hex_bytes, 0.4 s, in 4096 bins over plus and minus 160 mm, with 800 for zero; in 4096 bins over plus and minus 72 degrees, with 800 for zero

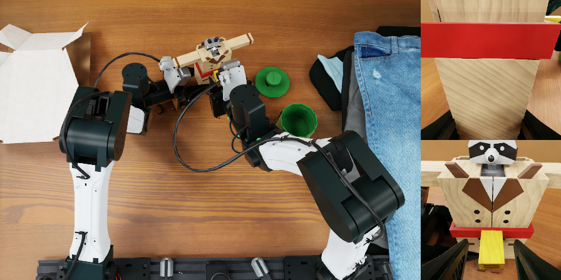R 42 762 419, -34 34 88, 93 -1 36, 45. L -2 828 450, 92 10 39, 39 0 -92, 46. Camera 866, 2 95 32, 100 -2 0

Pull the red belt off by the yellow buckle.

7FB8007FD800800800BA38008008008008008009CC
